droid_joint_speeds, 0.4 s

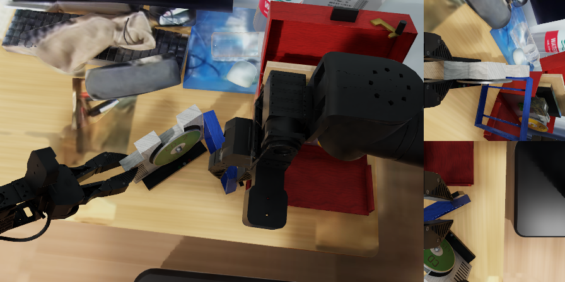R joints -76 -32 83 -113 10 -9 87, 327 34 187, -3 16 -99, 0 99 16, 29. L joints -26 96 -78 -120 54 -15 -5, 337 243 96, 55 -61 -58, -74 -67 0, 26. Camera 155 49 835, 33 4 -94, 11 -99 0

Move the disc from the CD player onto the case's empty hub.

[-0.03, 0.36, -0.02, 0.18, -0.26, 1.35, -0.02, 0.73, 0.00, 0.00, 0.00, 0.00, 0.00, 0.00, 0.00, 1.00]
